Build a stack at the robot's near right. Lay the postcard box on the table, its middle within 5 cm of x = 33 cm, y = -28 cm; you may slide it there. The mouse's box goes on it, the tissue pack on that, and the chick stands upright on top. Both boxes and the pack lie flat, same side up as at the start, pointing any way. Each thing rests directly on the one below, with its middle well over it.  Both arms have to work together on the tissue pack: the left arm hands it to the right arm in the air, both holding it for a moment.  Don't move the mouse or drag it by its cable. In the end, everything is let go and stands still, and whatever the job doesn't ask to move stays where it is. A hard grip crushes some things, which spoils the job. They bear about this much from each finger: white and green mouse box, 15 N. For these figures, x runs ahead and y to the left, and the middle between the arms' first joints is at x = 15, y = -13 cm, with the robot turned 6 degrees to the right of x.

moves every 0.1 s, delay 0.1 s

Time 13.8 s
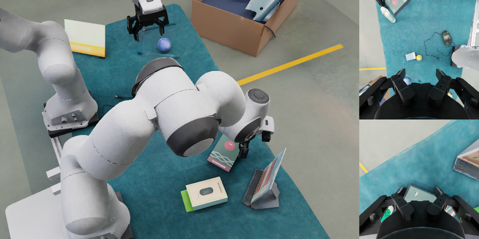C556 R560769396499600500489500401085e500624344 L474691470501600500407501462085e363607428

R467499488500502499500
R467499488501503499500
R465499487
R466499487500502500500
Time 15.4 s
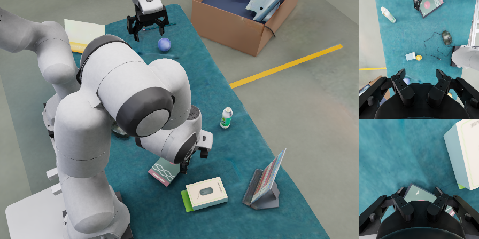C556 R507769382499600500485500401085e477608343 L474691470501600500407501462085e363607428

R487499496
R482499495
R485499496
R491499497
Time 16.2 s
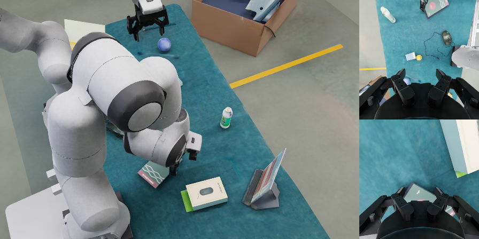C556 R499769380499600500485500401085e473607344 L474691470501600500407501462085e363607428

R493499498
R495500498
R498499499
hold
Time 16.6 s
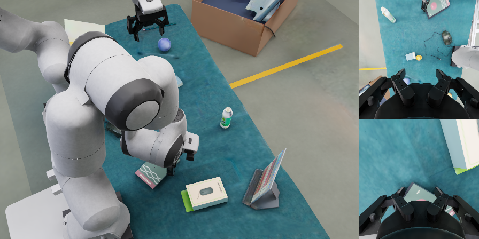C556 R497769379500600500485500401085e472606345 L474691470501600500407501462085e363607428

hold
hold
hold
R504480501
R509461503
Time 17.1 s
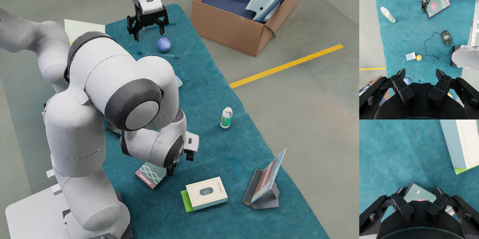C556 R498766380500600501484501401085e465604342 L474691470501600500407501462085e363607428

R521451491499496497500e426477476
R527451481498492495500e422482481
R527470472499489494500e453491487
R525492469500489494500
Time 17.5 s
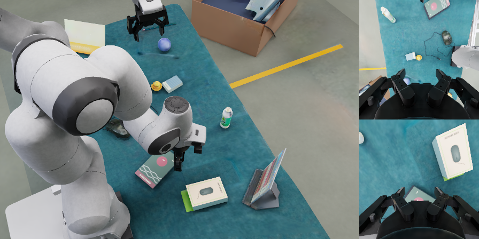C556 R508750374507600499494500400085e452600336 L474691470501600500407501462085e363607428

R520511471500490495500
R515506483501494496500
R517500482500493496500
R518501481500490495500
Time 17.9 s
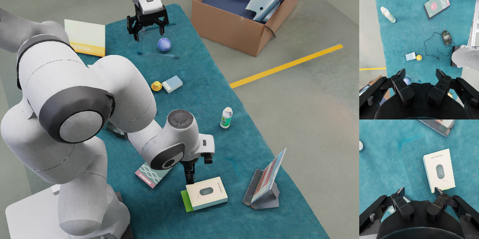C556 R515752364514599501508500400085e454600333 L474691470501600500407501462085e363607428

R523503472501491494500
R515504480501494496500
R511502490501494497500
R511500491500494496500
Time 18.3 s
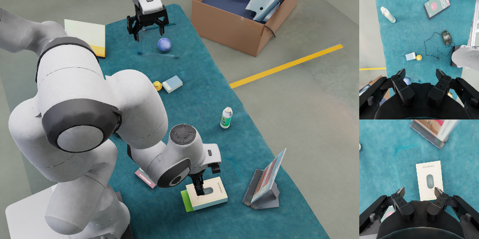C556 R522753356519598504518500402085e459600332 L474691470501600500407501462085e363607428

R513501487501495496500
R509503489501496497500
R506503495501497498500
R505501496500497498500
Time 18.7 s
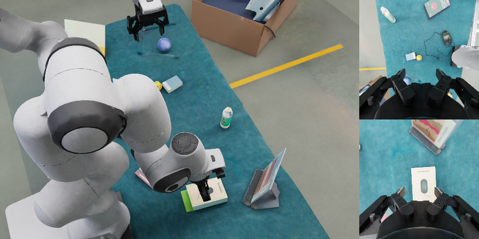C556 R525754352522597505523500403085e461601332 L474691470501600500407501462085e363607428

R506501496500498498500
R505501495501498498500
R505500496501498499500
R503500498
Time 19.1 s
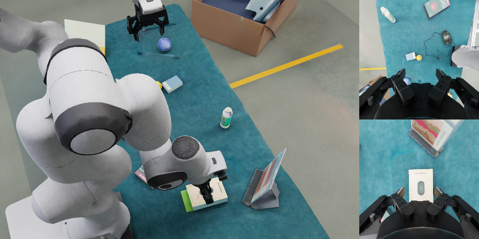C556 R527754349524597507526500403085e462601331 L474691470501600500407501462085e363607428

hold
hold
hold
hold
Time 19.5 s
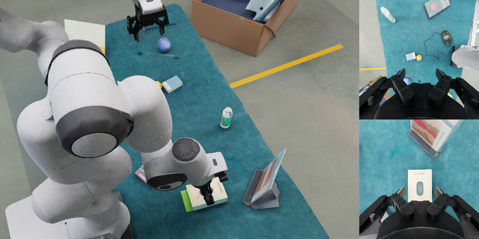C556 R527754349524597507526500403085e463601330 L474691470501600500407501462085e363607428

hold
hold
hold
hold
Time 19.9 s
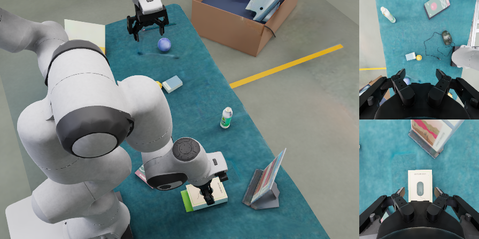C556 R527754349523597507527500404085e463601330 L474691470501600500407501462085e363607428

R499502500498499506500
R499505499496499512500
R502505499495500517500
R503504498495500517500
R500506496495500517500
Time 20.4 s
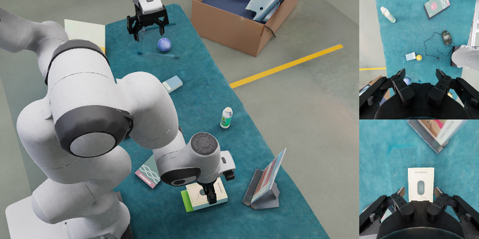C556 R526756349500600500527500404085e466602326 L474691470501600500407501462085e363607428

R500507498496499517500
R501503500497499510500
R503500501
hold
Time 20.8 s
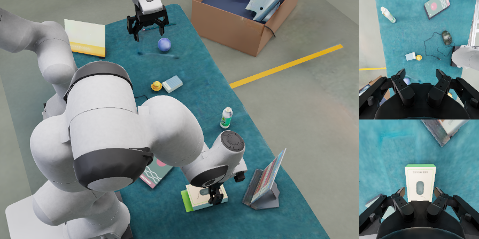C556 R527757349487599497528501404085e472604318 L474691470501600500407501462085e363607428

R497500499
hold
hold
hold
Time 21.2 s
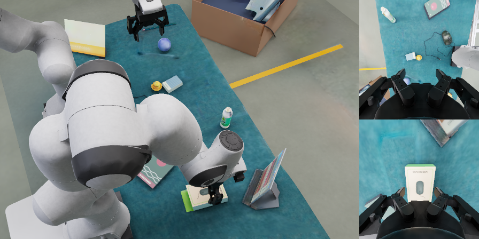C556 R527757349488599497528500404085e472604319 L474691470501600500407501462085e363607428

hold
hold
hold
R500506500
R500511500
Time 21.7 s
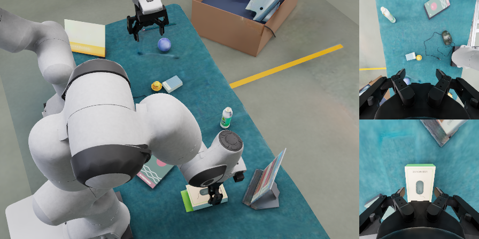C556 R526758348488599496528500404085e473604318 L474691470501600500407501462085e363607428

R500514501
R502511500
R502508499
R501508501
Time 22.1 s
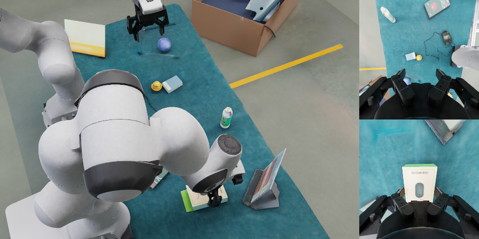C556 R526762348488599497528500404085e478607315 L474691470501600500407501462085e363607428

R501509501
R502509500
R501507500
R501504500499500500494
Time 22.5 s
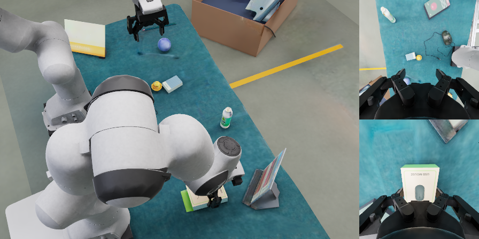C556 R526765348488599497528500404084e481608314 L474691470501600500407501462085e363607428

R501501500499500500494
hold
hold
hold
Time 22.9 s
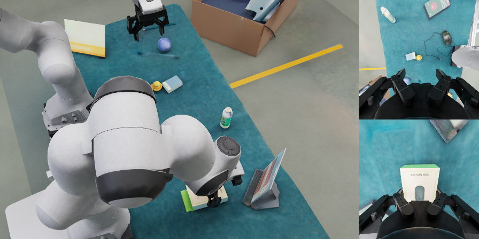C556 R526765348488599496528500404079e481609314 L474691470501600500407501462085e363607428

hold
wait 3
R500490500
R500480500
R496468501
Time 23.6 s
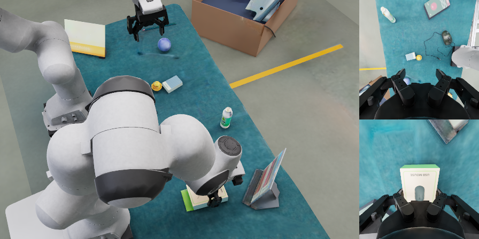C556 R527762349488599497528500404079e477607318 L474691470501600500407501462085e363607428

R490464504
R491477503
R495490500e476495533
R497499499
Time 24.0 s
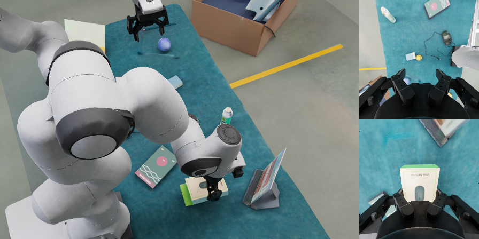C556 R525752350488599495528499404079e463601330 L474691470501600500407501462085e363607428

R499503497
R500502498
hold
hold
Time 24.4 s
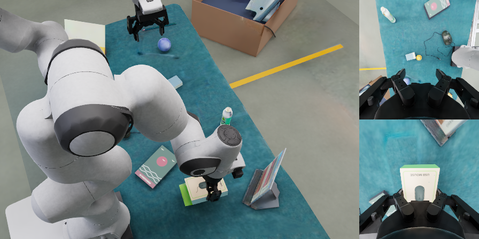C556 R525753349488599496528500404079e462601332 L474691470501600500407501462085e364606428

hold
R494500503 L504509502498506499500
R488500507 L508518504496513499500
R482500511 L512526506493516499500
R480500512 L514526507493517499500
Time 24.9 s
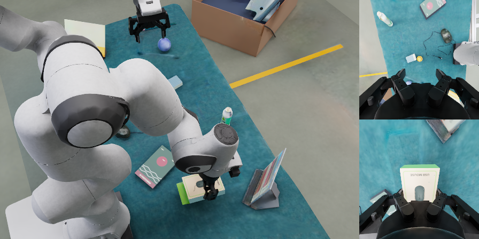C556 R521753352488599496528499404079e458601336 L476697472501600495403500477085e367605432

R480500512 L514523506493517498500
R480500511 L513523506493517499500
R479499512 L512524506493517500500
R479499511 L513525507493517501500
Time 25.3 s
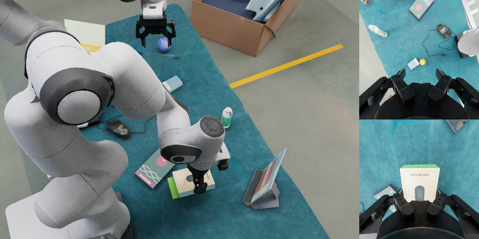C556 R512753357488599496528499404079e449601344 L481708474500599485400500503085e379601440

R479499511 L514524506493517501500
R479500512 L514524507493517501500
R479500512 L514524507493517501500
R479500512 L513524507493517502500
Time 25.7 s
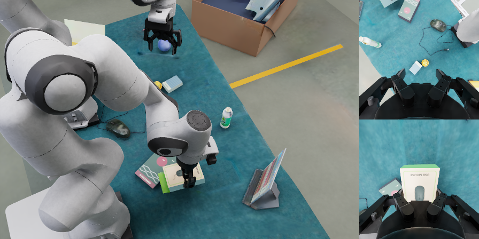C556 R504753362488599496528499404079e440602347 L486718477493597476404500529085e396599446

R479500512 L513524506494517503500
R479500512 L513523506494517503500
R479499512 L513524507494517503500
R479499512 L512524507494517504500
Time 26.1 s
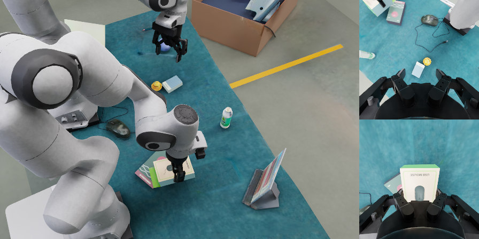C556 R494753368488599496528499404079e430603347 L491730480481594471417500555085e417602450

R479499512 L512524507494517504500
R479500512 L513524506494517504500
R480501512 L512528507495516505500
R481502511 L511529507496514505500
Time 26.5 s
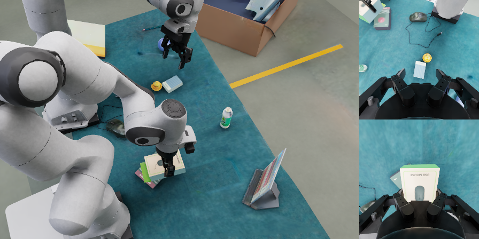C556 R487753372488599496528500404079e424604346 L495739482469590470431500572085e432607452

R487501507 L508522505498510503500
R493503503 L504516503499505501500
R497505502 L501513502
R497506502e507500506 L501517502499501501500
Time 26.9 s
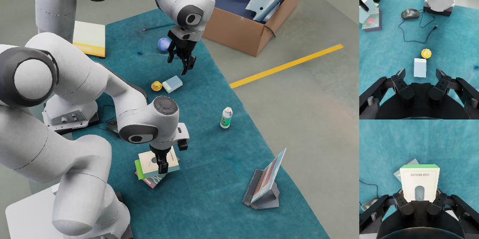C556 R483755374488599496528499404079e422604346 L497748483464589472438500578085e442613454

R498505502e505501506 L501517500
R498503502 L503511500
R498503502 L502507500500501499500
R498503502 L501507501
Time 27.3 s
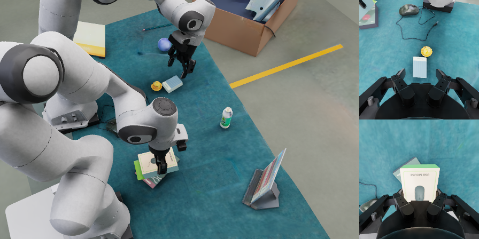C556 R482756374488599496528499404079e424604347 L497752483463588472439500579085e445616454

R499503502 L501509500
R499502502 L501509500
R499502502e501501505 L501508500499501500500
R499502502e499502504 L501504501
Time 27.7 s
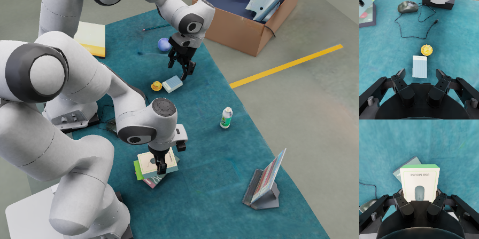C556 R482757375488599496528499404079e425604347 L497755483463588472440500580085e446617455

L501502501
hold
hold
hold
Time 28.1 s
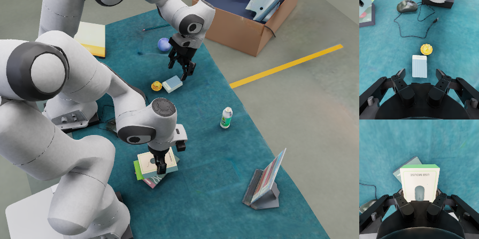C556 R482757375488599496528499404079e426604348 L497756484463588472440500580085e448618455

R500502500 L502509499
R500504500 L503515499
R500506500 L503518499
R500505501 L502513500
R500503501 L502508501
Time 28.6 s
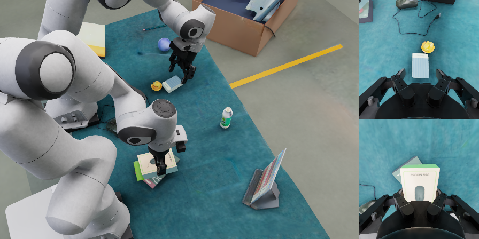C556 R482759375488599496528500404079e429604349 L498762483462588471440500580085e451621456

R500502501e501501504 L501508501
R499503501e500502505 L501509500
R500503500 L501509500
R501502500 L501508501
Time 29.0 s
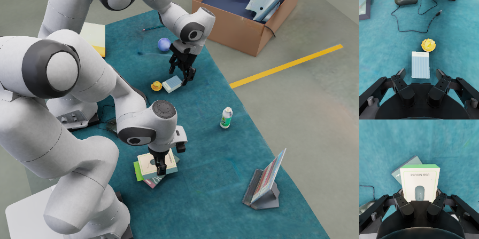C556 R482760375488599496528499404079e431604350 L498765483462588471440500580085e452622456

R501502501 L501506501
R500501501501499500506 L501503500501500500460
R500500501500499500506e496501502 L501500500501500500460
Re493502503 L501500500500500500460
